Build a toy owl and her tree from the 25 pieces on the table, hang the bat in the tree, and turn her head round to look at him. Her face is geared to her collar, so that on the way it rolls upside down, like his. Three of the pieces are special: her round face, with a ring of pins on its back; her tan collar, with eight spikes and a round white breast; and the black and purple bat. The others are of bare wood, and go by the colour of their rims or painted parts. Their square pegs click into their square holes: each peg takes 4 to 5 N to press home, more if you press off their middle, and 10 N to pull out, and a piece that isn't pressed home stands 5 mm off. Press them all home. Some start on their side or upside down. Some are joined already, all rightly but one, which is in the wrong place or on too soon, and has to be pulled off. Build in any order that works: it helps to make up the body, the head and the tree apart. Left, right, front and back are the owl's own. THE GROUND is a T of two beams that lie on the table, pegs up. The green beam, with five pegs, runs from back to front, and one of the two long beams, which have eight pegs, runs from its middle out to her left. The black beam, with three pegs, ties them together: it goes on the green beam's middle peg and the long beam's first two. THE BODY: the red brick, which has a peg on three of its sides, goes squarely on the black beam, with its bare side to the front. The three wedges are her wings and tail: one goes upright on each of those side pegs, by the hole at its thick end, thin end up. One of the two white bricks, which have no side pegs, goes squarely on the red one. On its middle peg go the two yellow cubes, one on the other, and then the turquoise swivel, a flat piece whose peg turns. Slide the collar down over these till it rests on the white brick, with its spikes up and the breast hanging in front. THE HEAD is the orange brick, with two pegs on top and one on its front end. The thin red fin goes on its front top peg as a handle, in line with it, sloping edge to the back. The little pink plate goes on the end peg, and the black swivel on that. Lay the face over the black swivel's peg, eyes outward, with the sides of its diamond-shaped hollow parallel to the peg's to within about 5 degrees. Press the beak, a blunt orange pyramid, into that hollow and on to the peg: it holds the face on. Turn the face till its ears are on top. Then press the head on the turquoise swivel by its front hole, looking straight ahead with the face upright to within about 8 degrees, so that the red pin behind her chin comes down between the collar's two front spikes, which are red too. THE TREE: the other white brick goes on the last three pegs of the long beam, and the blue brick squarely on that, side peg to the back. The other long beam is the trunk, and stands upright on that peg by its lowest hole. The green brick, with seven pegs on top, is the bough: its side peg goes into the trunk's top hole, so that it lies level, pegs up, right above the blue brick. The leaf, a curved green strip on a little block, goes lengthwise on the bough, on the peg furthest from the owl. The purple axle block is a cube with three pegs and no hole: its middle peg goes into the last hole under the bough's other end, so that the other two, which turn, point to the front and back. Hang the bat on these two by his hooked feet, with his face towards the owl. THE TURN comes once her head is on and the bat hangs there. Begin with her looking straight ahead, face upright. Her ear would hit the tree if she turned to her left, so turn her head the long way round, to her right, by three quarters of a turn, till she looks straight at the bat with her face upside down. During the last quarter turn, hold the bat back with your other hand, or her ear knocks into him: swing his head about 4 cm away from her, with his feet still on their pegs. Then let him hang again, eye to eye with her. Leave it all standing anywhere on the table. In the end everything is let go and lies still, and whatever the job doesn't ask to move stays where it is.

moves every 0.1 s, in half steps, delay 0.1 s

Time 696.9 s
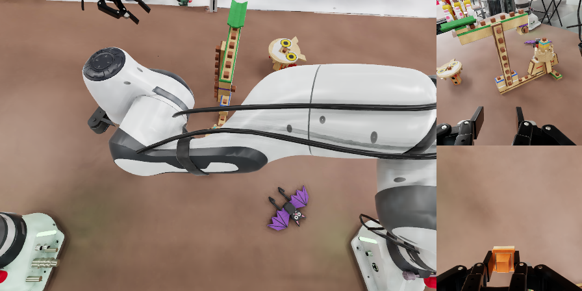C568 R455661318499600499542501591031e565564277 L446628407575552459444517419046e355565325

R604324500501528498490
R622352504501530498490
R636374507501534498490
R660410507501538498490
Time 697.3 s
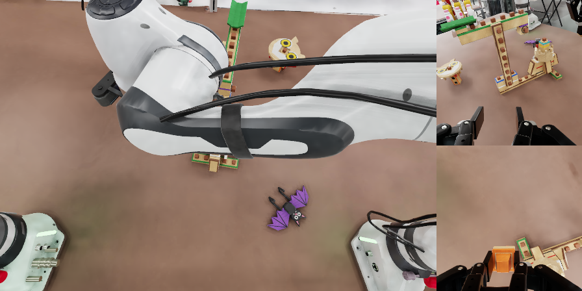C568 R469636318499600499551501586031e579546273 L446628407575552459444517419046e355565325

R680434507503542499490
R693450507503544499490
R698456507504544502490
R696456506504544502490
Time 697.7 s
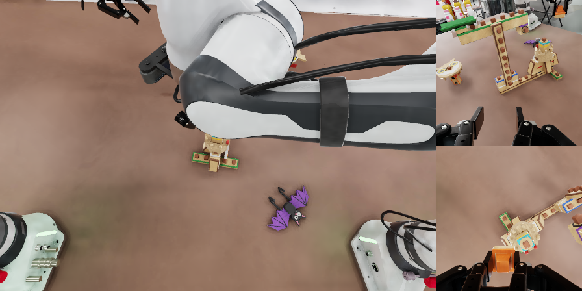C568 R495627320502600499565500576031e598534266 L446628407575552459444517419046e355565325

R694454505505544504490
R689452507505544504490
R686450508506546507490
R685448510506546505490
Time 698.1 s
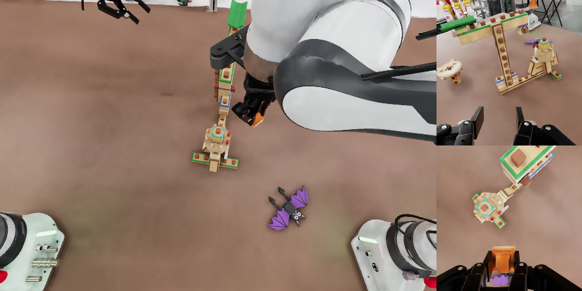C568 R525623322502600498579500562031e619528256 L446628407575552459444517419046e355565325

R687448511506544505490
R691446513505544503490
R694444516509544500490
R695442519510544498490
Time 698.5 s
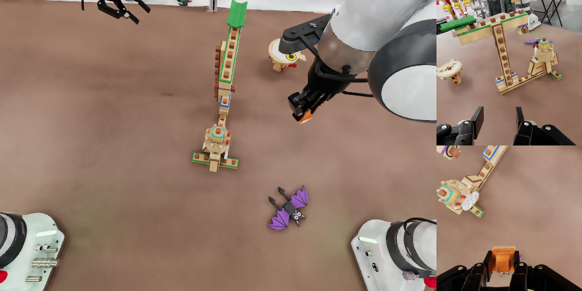C568 R552619322500600496589502545031e638528243 L446628407575552459444517419046e355565325

R694442521510544498490
R694440521510544498490
R695440523510544498490
R695440523510546498490
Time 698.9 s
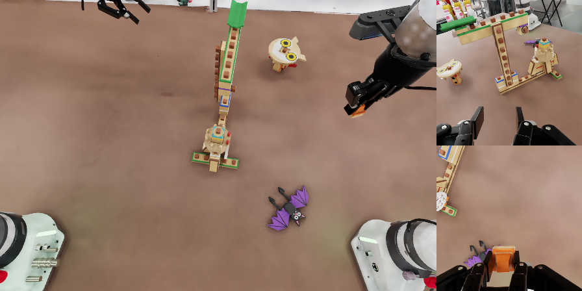C568 R581614324499600496596502527031e651533230 L446628407575552459444517419046e355565325

R697440522508546497490
R697440522508546497490
R699440523508544497490
R701440524509544495490
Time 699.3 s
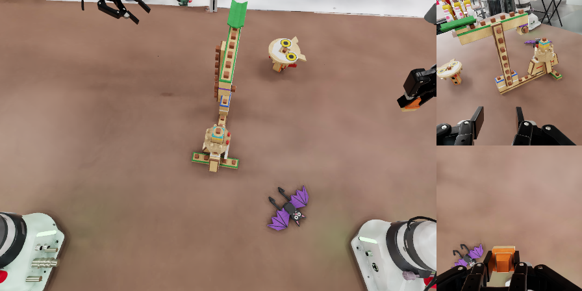C568 R609609325498600497600502507031e657540217 L446628407575552459444517419046e355565325

R704438523507542494490
R707434525505540494490
R709430526505540494490
R713426527503542493490
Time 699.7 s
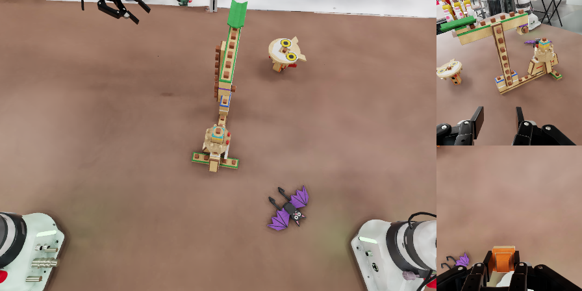C568 R636606327497600499599503487031e656544210 L446628407575552459444517419046e355565325

R714424525502542492490
R715418526500542491490
R717414527498542490490
R704412527494538489490
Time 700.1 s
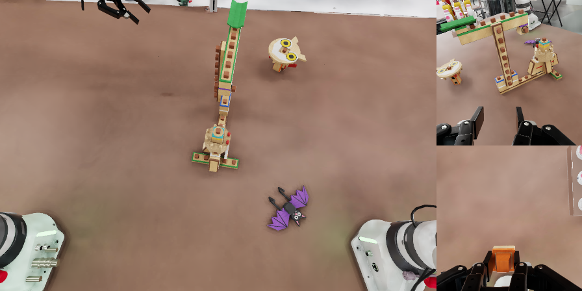C568 R663599328494600502595506469031e654544209 L446628407575552459444517419046e355565325

R690412528493534488490
R654424524492528485490
R625434521492522485490
R586448514492516485490
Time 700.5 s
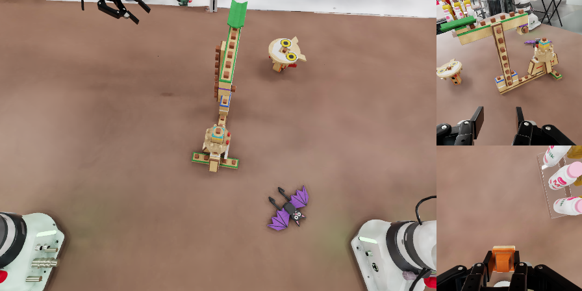C568 R685592330494600503590507456031e653539215 L446628407575552459444517419046e355565325

R560456508493512488490
R544462505494508489490
R539466503496508489490
R537466502496506489490
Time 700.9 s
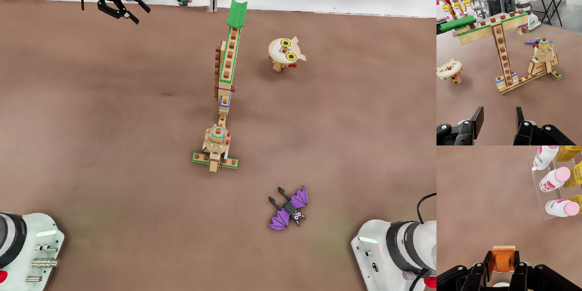C568 R689590331495600502588505453031e652537219 L446628407575552459444517419046e355565325

R537466502496506489490
R536468504496506489490
R528474507497506492490
R519482507498504495490
